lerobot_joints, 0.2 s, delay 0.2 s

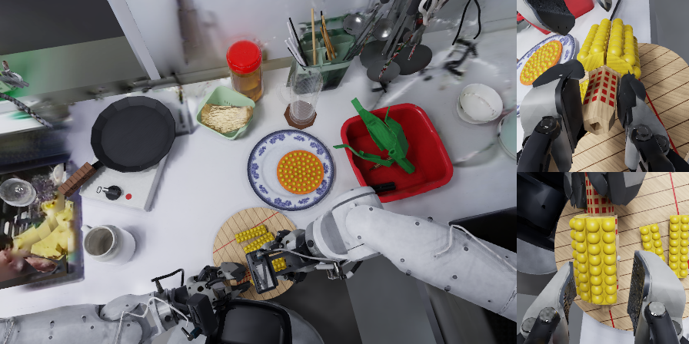R joints 11 -47 -22 -112 -23 -45 30, 273 -24 116, -29 53 -80, 88 47 -1, 39. L joints 68 -31 -7 -115 88 26 20, 241 31 85, 51 -86 -5, -76 -43 -49, 22. Camera 218 -6 841, 32 5 -95, 16 -99 0
{"right_j1.pos": 11.2, "right_j2.pos": -47.4, "right_j3.pos": -21.7, "right_j4.pos": -111.6, "right_j5.pos": -23.1, "right_j6.pos": -44.8, "right_j7.pos": 30.5, "right_grip.pos": 32, "left_j1.pos": 68.3, "left_j2.pos": -31.2, "left_j3.pos": -7.3, "left_j4.pos": -115.4, "left_j5.pos": 88.4, "left_j6.pos": 25.9, "left_j7.pos": 19.7, "left_grip.pos": 18}

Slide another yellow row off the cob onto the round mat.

{"right_j1.pos": 9.2, "right_j2.pos": -47.7, "right_j3.pos": -21.7, "right_j4.pos": -111.2, "right_j5.pos": -25.7, "right_j6.pos": -43.9, "right_j7.pos": 29.0, "right_grip.pos": 28, "left_j1.pos": 68.4, "left_j2.pos": -31.2, "left_j3.pos": -7.3, "left_j4.pos": -115.4, "left_j5.pos": 88.4, "left_j6.pos": 25.9, "left_j7.pos": 19.8, "left_grip.pos": 0}
